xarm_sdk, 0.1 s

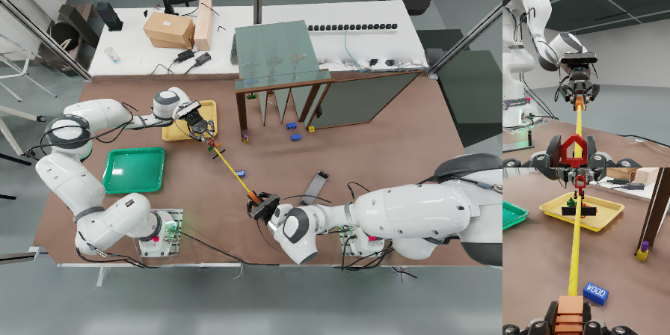R 119 35 203, 67 52 -53, 61 -79 1, 22. L 378 232 235, -81 -59 2, -59 81 -2, 25. Camera -33 28 1051, 32 1 -95, -1 -100 -2
right.set_servo_cartesian([119.2, 35.5, 203.5, 179.0, -58.0, 38.6])
right.set_gripper_position(223)
left.set_servo_cartesian([377.6, 232.1, 234.7, -47.2, -88.7, 83.6])
left.set_gripper_position(247)

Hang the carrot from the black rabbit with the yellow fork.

right.set_servo_cartesian([119.1, 35.5, 203.4, 178.9, -57.8, 38.8])
right.set_gripper_position(0)
left.set_servo_cartesian([372.4, 234.1, 236.5, -29.1, -88.7, 65.0])
left.set_gripper_position(1)
